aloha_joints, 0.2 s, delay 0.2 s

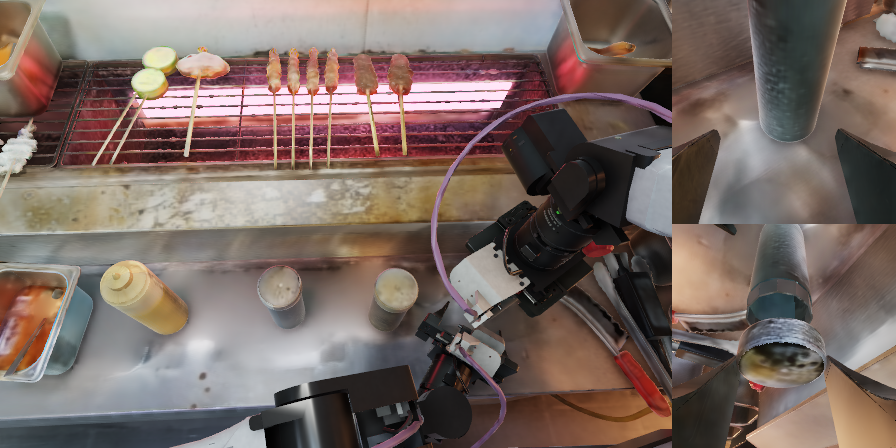R joints 14 89 54 -54 0 -108, 263 -261 197, 0 0 -100, 84 54 0, 62. L joints -79 167 80 86 -45 -2, 220 -222 50, 83 -56 -2, -56 -83 3, 87. Camera 59 9 708, 46 -2 -89, -2 -100 1
[-1.376, 2.916, 1.400, 1.497, -0.777, -0.039, 1.00, 0.241, 1.561, 0.937, -0.948, 0.005, -1.894, 0.71]

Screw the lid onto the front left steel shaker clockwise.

[-1.381, 2.952, 1.424, 1.491, -0.758, -0.031, 1.00, 0.248, 1.556, 0.934, -0.948, 0.018, -1.884, 0.56]
